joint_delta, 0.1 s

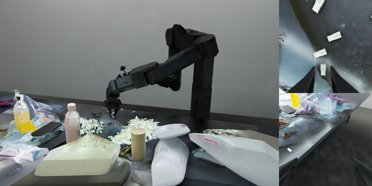R joints 3 6 -1 -112 -5 -1 43, 437 -236 126, 92 -2 -39, -1 -100 2, 99. L joints 69 -3 -95 32 49 -56 -42, 544 24 20, -1 -15 -99, -100 6 0, 27. Camera 1005 1739 811, -33 -88 -34, -94 35 0

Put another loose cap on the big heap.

R500498502501503499499500 L498504495486490495513501
